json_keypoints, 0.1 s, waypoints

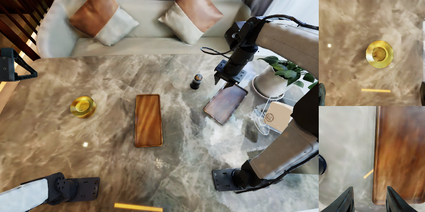R 366 -294 96, -2 -2 -100, -69 -72 3, 35. L 279 352 291, 44 -2 -90, 0 -100 2, 98. Camera 53 5 544, 44 -5 -90, -5 -100 3
{"right": {"points": [368.5, -291.3, 215.9, 385.4, -274.3, 95.2, 347.5, -313.6, 96.7]}, "left": {"points": [226.2, 353.7, 398.8, 278.8, 292.4, 292.2, 278.5, 410.6, 289.6]}}

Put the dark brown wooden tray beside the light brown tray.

{"right": {"points": [371.8, -308.7, 230.9, 391.1, -288.8, 110.9, 351.2, -327.6, 110.9]}}
